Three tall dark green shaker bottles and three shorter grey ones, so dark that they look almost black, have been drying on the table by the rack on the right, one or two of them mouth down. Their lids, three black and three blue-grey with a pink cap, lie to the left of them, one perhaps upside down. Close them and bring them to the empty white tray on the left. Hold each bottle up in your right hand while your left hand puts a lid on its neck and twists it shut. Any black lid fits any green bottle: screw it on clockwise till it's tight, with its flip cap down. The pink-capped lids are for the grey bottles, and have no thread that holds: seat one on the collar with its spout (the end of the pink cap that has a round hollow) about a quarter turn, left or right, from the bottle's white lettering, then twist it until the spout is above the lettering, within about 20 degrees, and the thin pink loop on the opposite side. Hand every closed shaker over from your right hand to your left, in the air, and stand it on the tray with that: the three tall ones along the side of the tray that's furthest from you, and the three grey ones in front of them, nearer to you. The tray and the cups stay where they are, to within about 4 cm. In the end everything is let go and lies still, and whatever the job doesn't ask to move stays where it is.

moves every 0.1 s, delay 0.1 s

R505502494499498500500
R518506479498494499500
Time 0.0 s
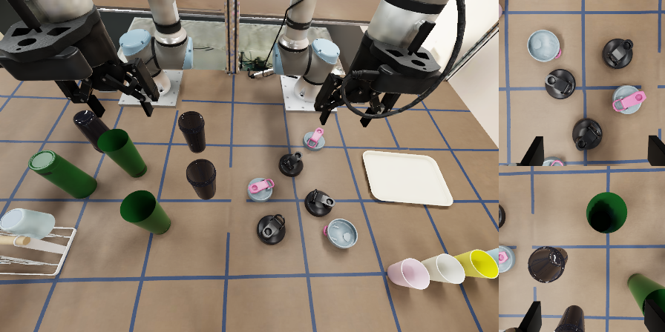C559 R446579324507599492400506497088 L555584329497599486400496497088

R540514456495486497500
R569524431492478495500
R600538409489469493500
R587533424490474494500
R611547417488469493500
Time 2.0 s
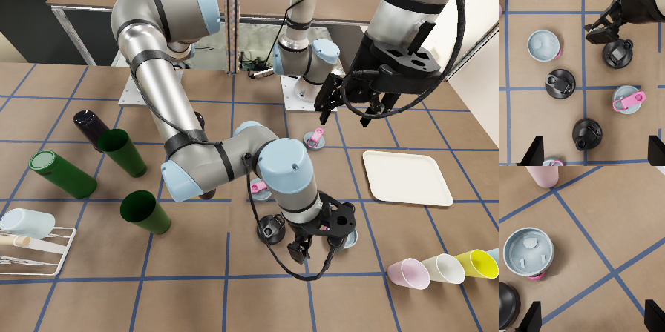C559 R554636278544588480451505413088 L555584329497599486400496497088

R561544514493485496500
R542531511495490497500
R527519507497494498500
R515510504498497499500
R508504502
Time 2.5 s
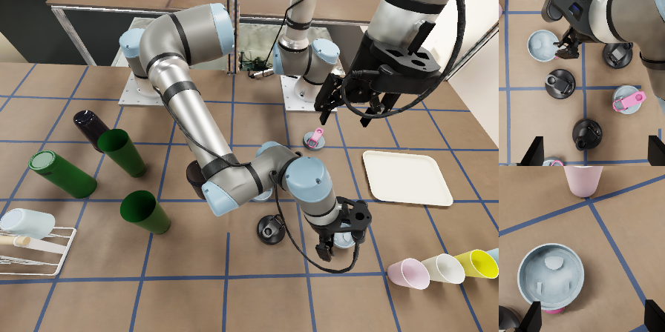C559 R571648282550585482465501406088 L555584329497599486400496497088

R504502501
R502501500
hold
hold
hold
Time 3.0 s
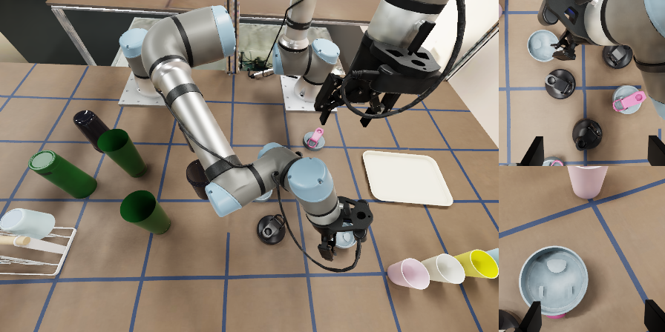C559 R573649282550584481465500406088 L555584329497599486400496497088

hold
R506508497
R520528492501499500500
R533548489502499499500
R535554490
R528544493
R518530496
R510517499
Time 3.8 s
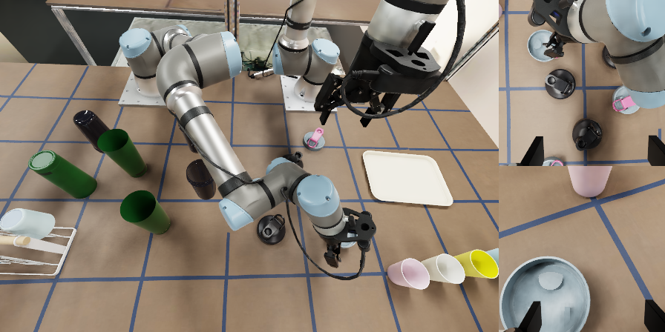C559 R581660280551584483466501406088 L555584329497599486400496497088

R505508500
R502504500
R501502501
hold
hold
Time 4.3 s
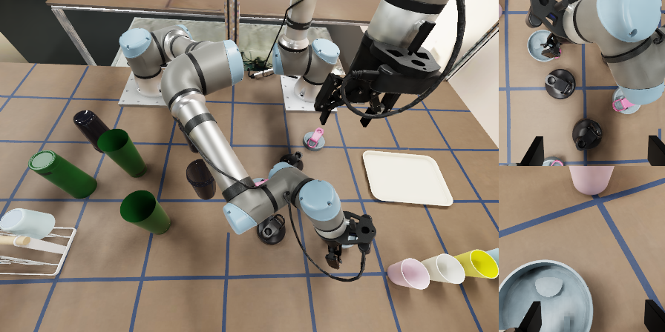C559 R583664279551584483466502406088 L555584329497599486400496497088

hold
hold
R499499500500500500460
R499499500500500500460
R500498500500500500460
R500497499
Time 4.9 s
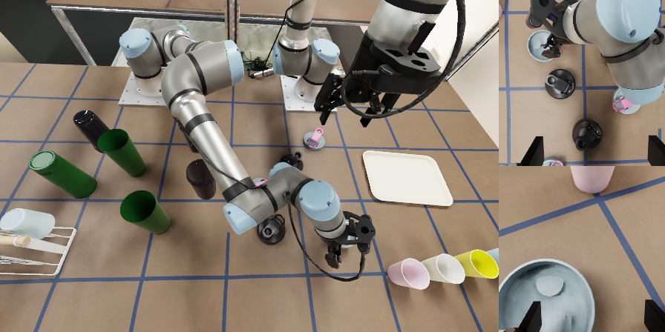C559 R583664280551584483466502406083 L555584329497599486400496497088

R500497499500500500460
R500497499500500500460
R500496499500500500460
R500497499500500500460
R500498499500500500460
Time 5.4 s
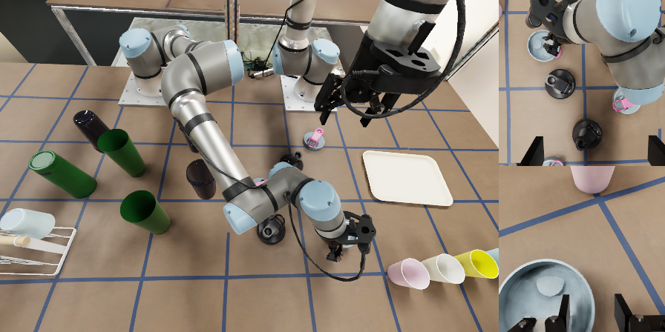C559 R583664280551584484466502406036 L555584329497599486400496497088

R500500499500500500471
R500500499500500500485
R500501500500500500491
R498491502
R497481503
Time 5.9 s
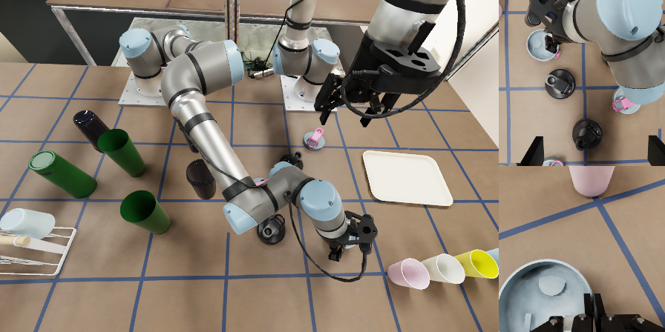C559 R583663279551584483466502406005 L555584329497599486400496497088

R491464509
R486450514
R480441520
R476436524
R480450520
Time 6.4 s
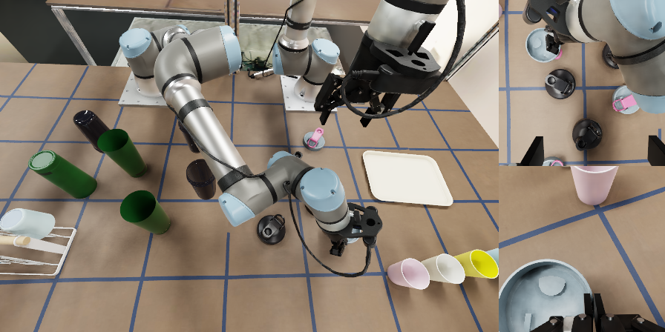C559 R580652282551584484466502406004 L555584329497599486400496497088

R486465515
R492480509
R496490505
R498495502
R499498501
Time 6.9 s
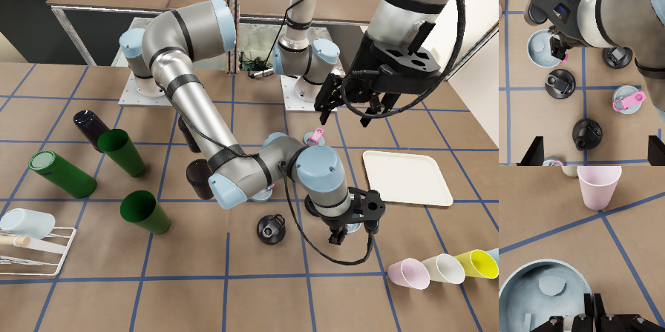C559 R576641286551584484466502406004 L555584329497599486400496497088

hold
hold
hold
hold
hold
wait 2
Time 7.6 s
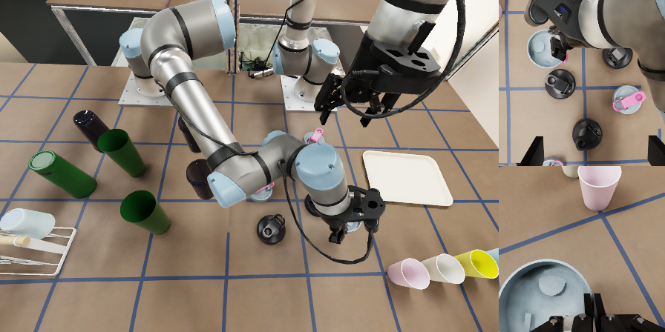C559 R575641286551584483466502406004 L555584329497599486400496497088

R500503500
R500502500
hold
hold
hold
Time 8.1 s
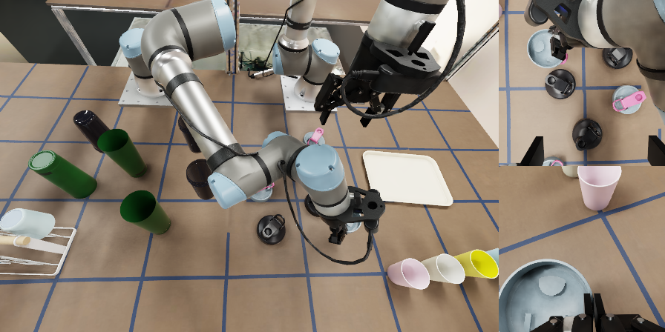C559 R576641286551584484466502406004 L555584329497599486400496497088

R498499502501501500496
R492497508505502499496
R483493517512504498496
R472487530521506497496
R460478544530509495496
R449470559538512493496
R440459573547516492496
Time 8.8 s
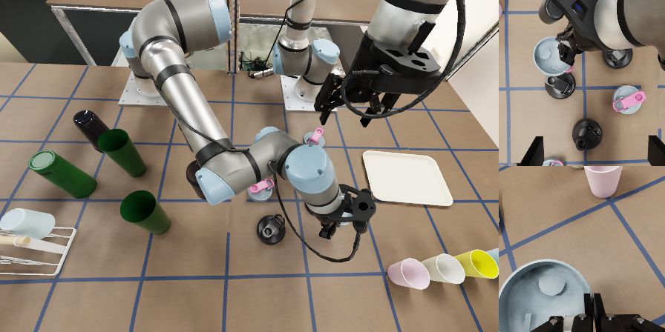C559 R570640293552585494462517409004 L555584329497599486400496497088

R433447587554520490496
R428434598561525489496
R444444578548520491496
R443435583552524491496
R443426586557527490496
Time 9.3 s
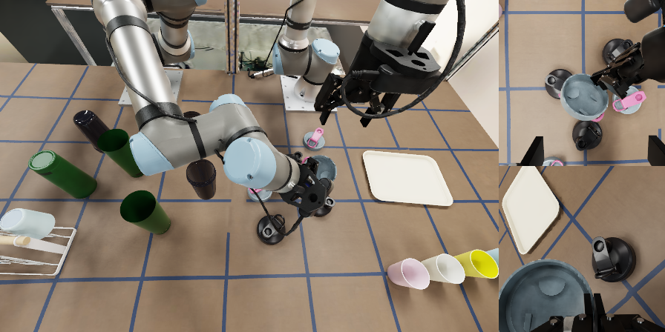C559 R550625317562574527451563441004 L555584329497599486400496497088

R456439568546522492496
R453429573553527490496
R451423573559531489496
R447415574567537487496
R444414570573541486496
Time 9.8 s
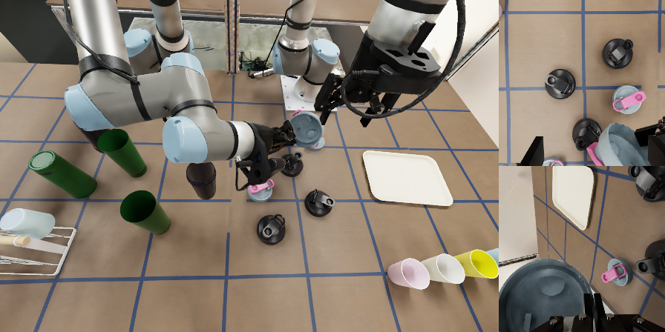C559 R535604340578547542449586498004 L555584329497599486400496497088

R443420560576544485496
R443433547575545484496
R444450535573546484496
R444468525569545484496
R444486517564543485496
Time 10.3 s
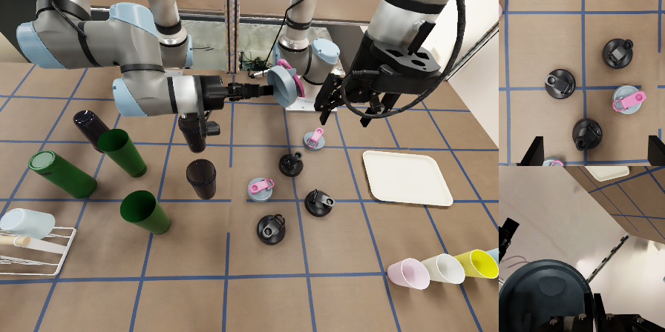C559 R518581357597506521479561577004 L555584329497599486400496497088

R446502512558540485496
R449513508550535486496
R455520507542530488496
R462521505534525490496
R472518504524518493496
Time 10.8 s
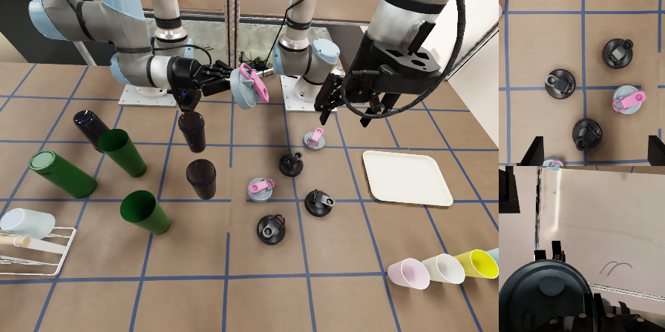C559 R503581360597491480521507597004 L555584329497599486400496497088

R482513503515512496496
R489508502509507498496
R495504502505503499496
R497502502
R499501502
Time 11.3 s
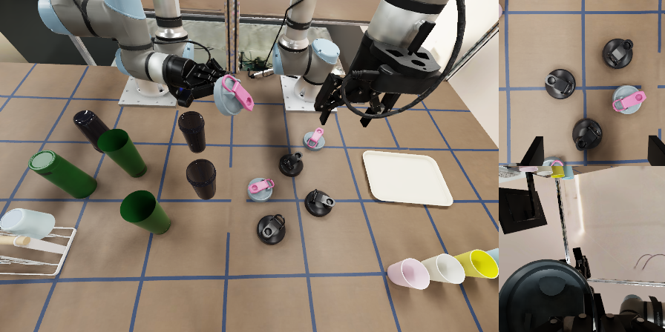C559 R497584361594491466533490594004 L555584329497599486400496497088

hold
hold
L497502502502499502500
L488507507506495507500
L474513515514489514500
L459517524523481522500
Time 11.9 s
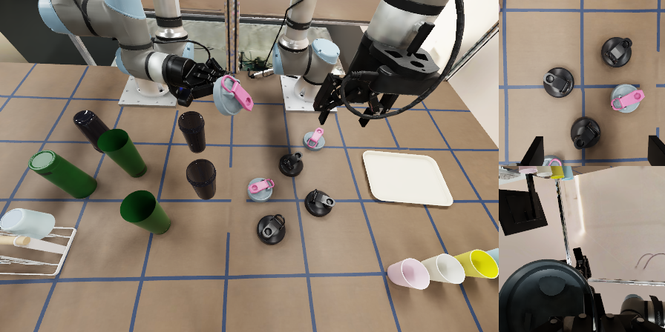C559 R497584361594491466533489594004 L554585330495599488400495496088

L444516533532472529500
L433509538541464533500
L425498539548457536500
L423484534554453535500
L425472525558451533500
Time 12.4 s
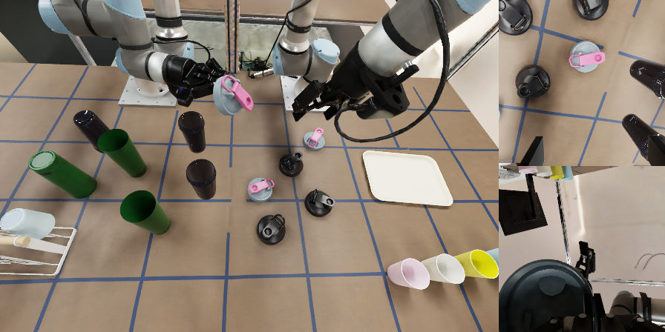C559 R497584361594491466533489594004 L537589340465592515412473462088

L432462514559452530500
L442458503556456526500
L455460495549462520500
L469468491537472515500
L481479492525481509500
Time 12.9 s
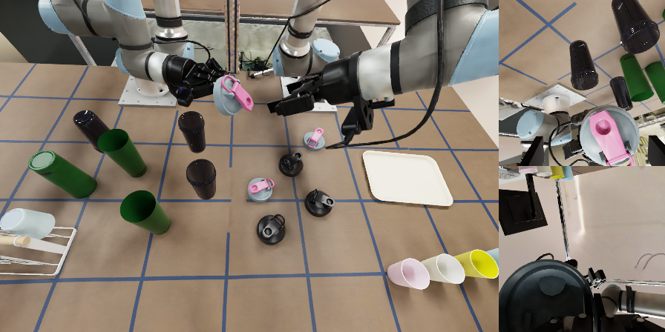C559 R497584361594491466533489594004 L517578344428560534449488415088

L490487494514489505500
L495494496507494503500
L498497497504497501500
L499499498
hold
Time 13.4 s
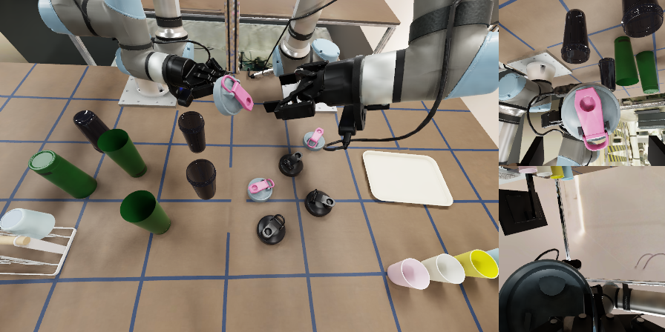C559 R497584361594491466533489594004 L514574343420550534461500408088

hold
hold
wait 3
L496503502501500499500
L485510506504498498500
L472519512508495495500
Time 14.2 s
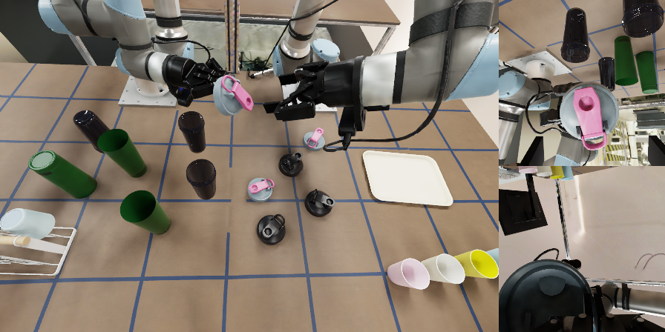C559 R497584361594491466533489594004 L514574342420550534462501408088

L460526519512493494500
L455528523514492493500
L460524522513492494500
L471517517509495495500
L482510512506497497500
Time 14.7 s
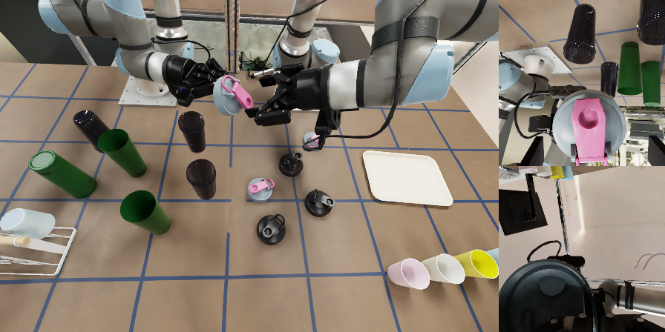C559 R497584361594491466533489594004 L503581347421550534468514406088

L490505507503498498500
L494502505
L497501503
L498500503
L499500502
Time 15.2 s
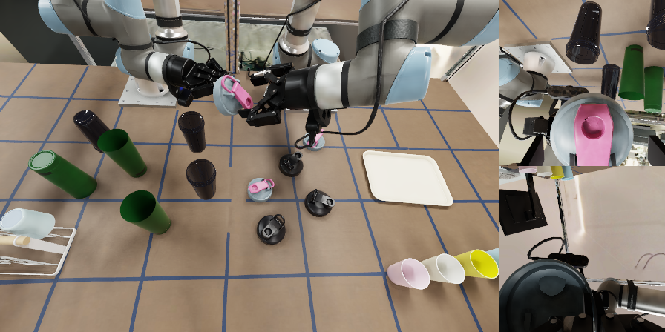C559 R497584361594491466533489594004 L500583349421551534471518406088

hold
hold
L500500500500500500460
L500500500500500500460
L500500499500500500460
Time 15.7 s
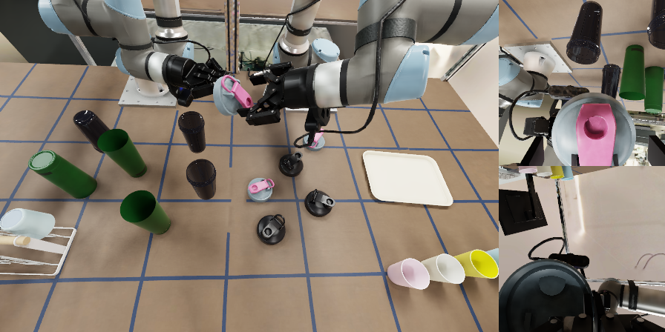C559 R497584361594491466533489594004 L500583349421551534471518406088

L500499499
L500499499500500500460
L500499499500500500460
L500499499500500500460
L500500500500500500460
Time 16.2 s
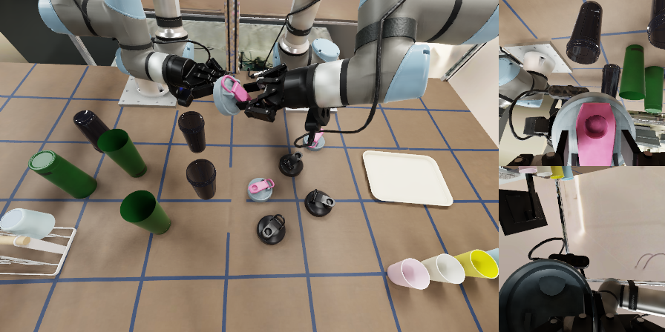C559 R497584361594491466533489594004 L500583349421551534471518406046

L500500500500500500460
L500501500500500500468
L500501500500500500468
R500500499500500500540 L500501500500500500468
R500500499500500500540
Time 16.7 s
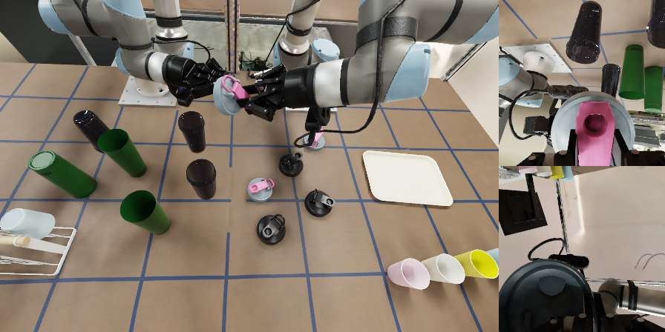C559 R497584361594491466533489594004 L500583349421551534471518406033

R500500499500500500540
R500500499500500500540
R500499500500500500540
R500499500499500500540 L500500500
R493494503499500500540 L507494498
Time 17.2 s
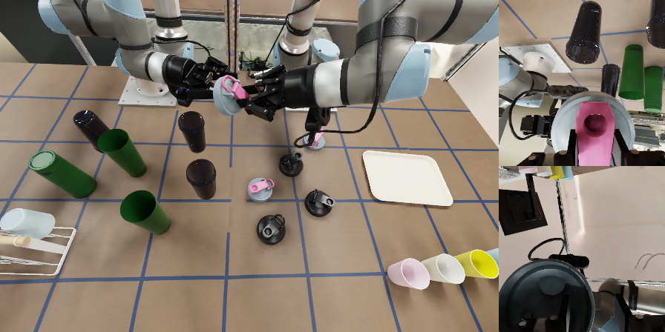C559 R497584361594491466533489594043 L500583349421551534471518406033

R485489505500500500540 L515489495
R473479510500500500539 L527479490
R464472514500500500527 L537470486
R469476513500500500512 L532474488
R478483510500500500505 L524480491
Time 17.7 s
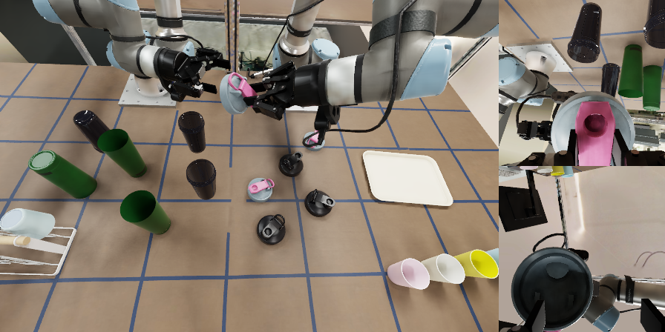C559 R492580363594491466533489594085 L505579347421551534471518406033

R487491506 L515488495
R494496504 L508494497
R497499502 L504497499
R499500502 L502498499
R499501501 L502499500
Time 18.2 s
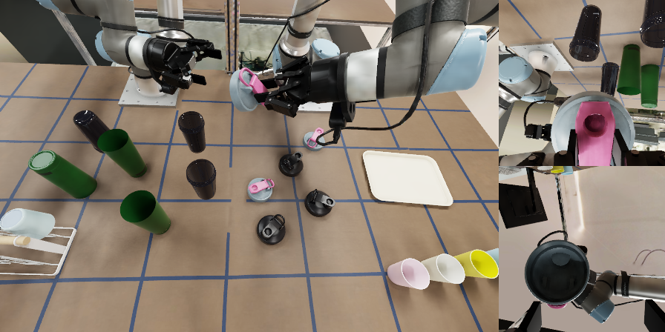C559 R487576365594491466533489594088 L509576345421551534471518406033

L501499500
hold
hold
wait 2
R501500500517499494500
R501500500534497487500
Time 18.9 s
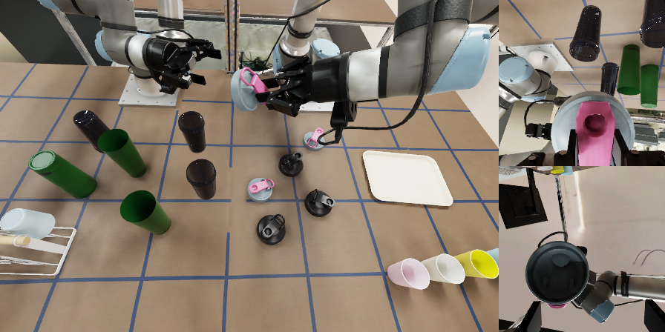C559 R487576365594491466533489594088 L510575345421551534471518406033

R501500500550495481500
R500499499560494477500
R500499499566494475500
R500499499569493475500
R500500500570493474500
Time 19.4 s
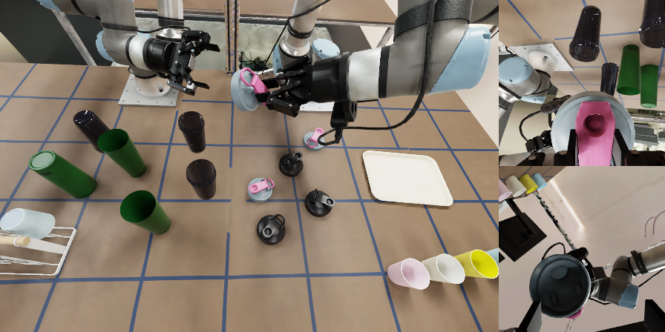C559 R487577365593491466522440577088 L510575345421551534471518406033

R500499500570493474500
R500499500553495480500
R500499500536497487500
R500499500521498492500
R500499500510499496500
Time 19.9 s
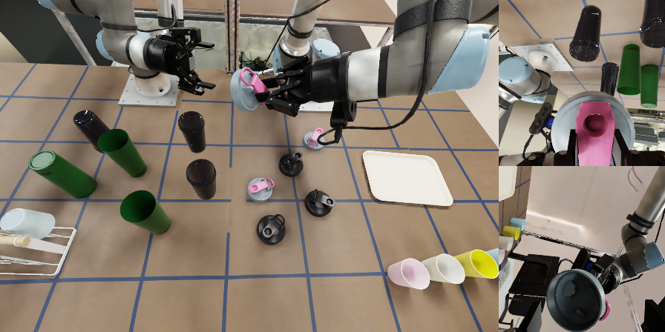C559 R487577365594491466501404527088 L510575345421551534471518406033

R500499500505499498500
R498500497503500499500
R491504492505500500500
R480510483509501500500
R465517472515501500500
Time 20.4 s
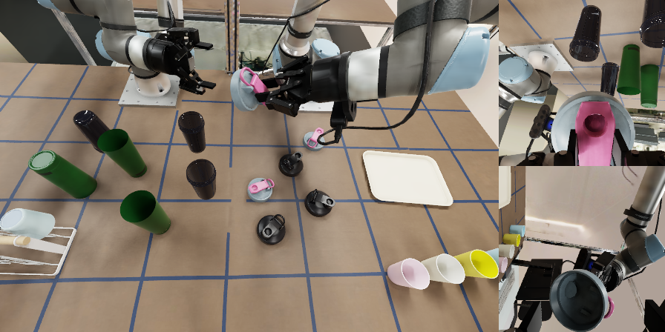C559 R487577364594491466498402519088 L510575345421551534471518406033

R448524463522502499500
R430531456528502498500
R411538453534503497500
R393544454540505496500
R376549460545506494500
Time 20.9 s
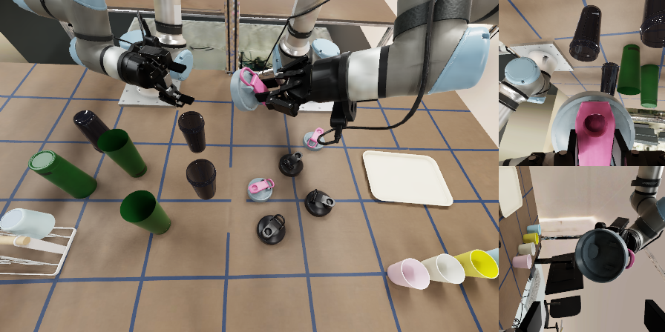C559 R470585353593499463497400494088 L510575345421551534471518406033

R400538473535505495500
R390541482538507494500
R380544493540508492500
R403535498532507494500
R389540508537508492500
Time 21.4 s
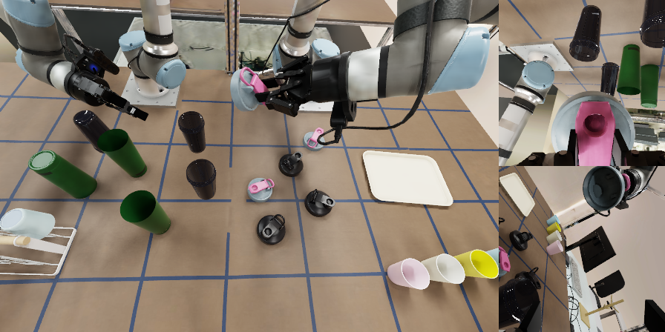C559 R437598344591510459489412454088 L510575345421551534471518406033

R380543521540509490500
R403535520532508492500
R393538533536509490500
R390540546538510488500
R413532540530508490500
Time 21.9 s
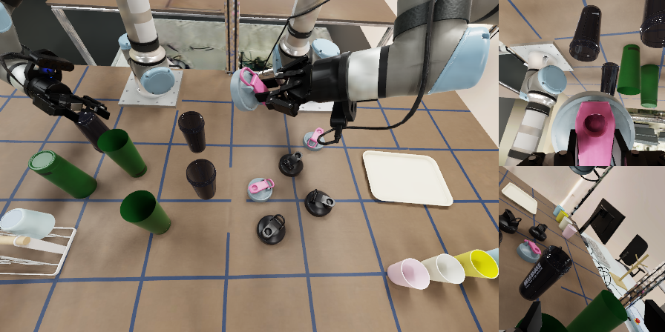C559 R405609349588518457476437426088 L510575345421551534471518406033

R409534551533509488500
R411534560534510488500
R411535570535511487500
R416534575534511486500
R428531573530510487500
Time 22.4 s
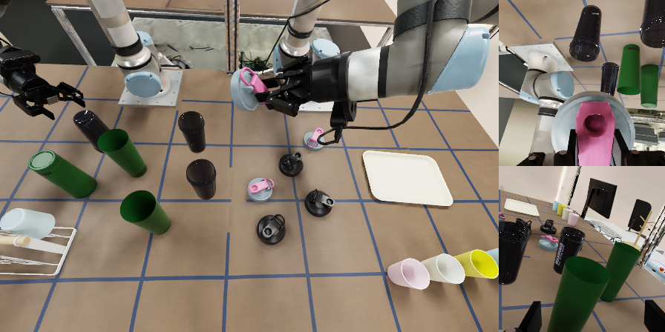C559 R376620364586523455462471412088 L510575345421551534471518406033

R443526563525508489500
R459519548518506492500
R474512532511503495500
R485507519506502497500
R492503510
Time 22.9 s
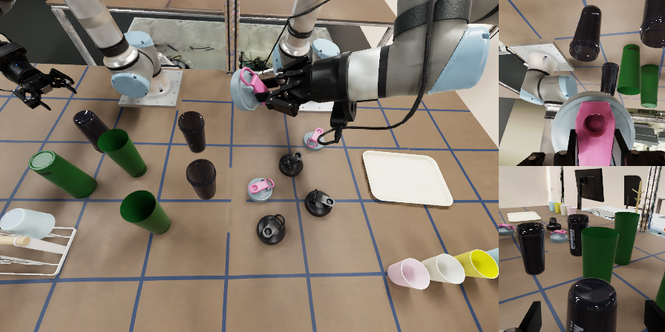C559 R360627381585525454453498412088 L510575345421551534471518406033

R496502505
R498501502
hold
hold
hold
hold
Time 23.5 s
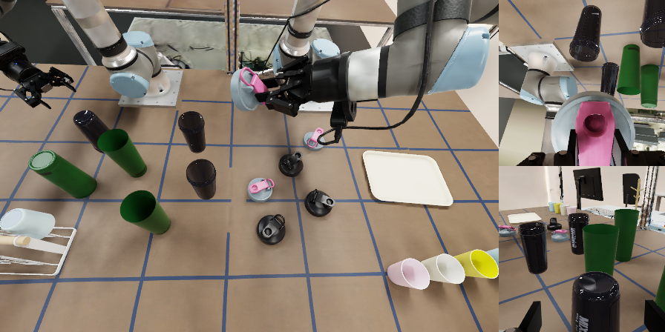C559 R359628383585525454453501412088 L510575345421551534471518406033

R504508496
R515529485
R531555472
R549574462
R559580459
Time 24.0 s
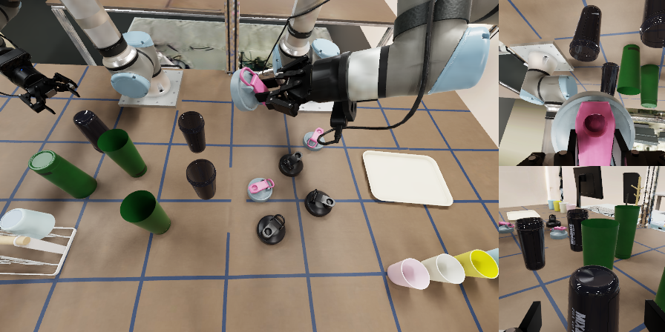C559 R361634380585526454453500412088 L510575345421551534471518406033

R556569465
R543548476
R528529486
R516515493
R509507496
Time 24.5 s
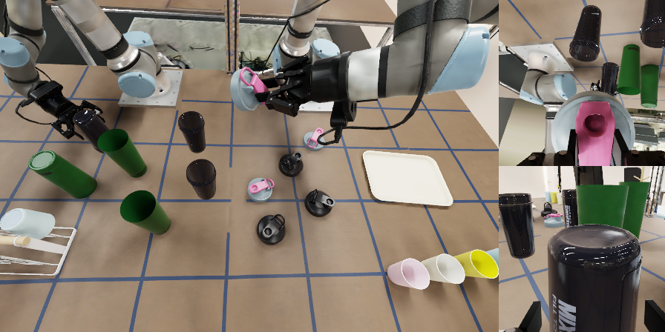C559 R375652371585526454453500412088 L510575345421551534471518406033

R505503498
R503501499
hold
hold
hold
